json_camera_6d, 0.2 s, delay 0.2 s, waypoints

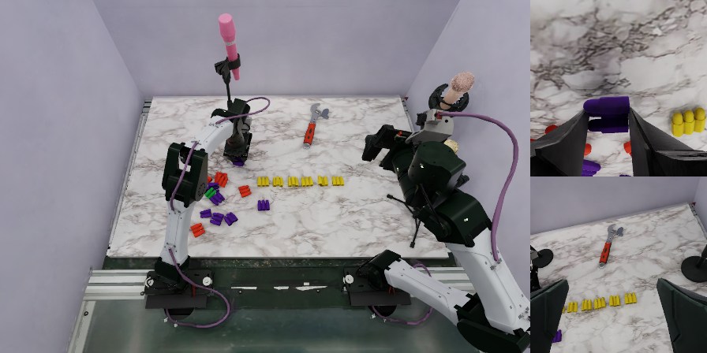R 289 -86 683, 3 -77 63, 98 14 13, 87. L -99 -64 1087, 9 29 95, 98 15 -14, 36. Camera 947, 0 -51 -86
{"right": {"position": [0.289, -0.086, 0.683], "rotation": [0.190, -0.617, -0.764, 0.981, 0.142, 0.130], "gripper": 0.087}, "left": {"position": [-0.099, -0.064, 1.087], "rotation": [0.183, -0.945, 0.270, 0.979, 0.150, -0.138], "gripper": 0.036}}

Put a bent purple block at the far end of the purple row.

{"right": {"position": [0.289, -0.086, 0.683], "rotation": [0.191, -0.616, -0.764, 0.981, 0.142, 0.131], "gripper": 0.087}, "left": {"position": [-0.025, -0.055, 1.041], "rotation": [0.410, -0.887, 0.212, 0.890, 0.338, -0.306], "gripper": 0.020}}
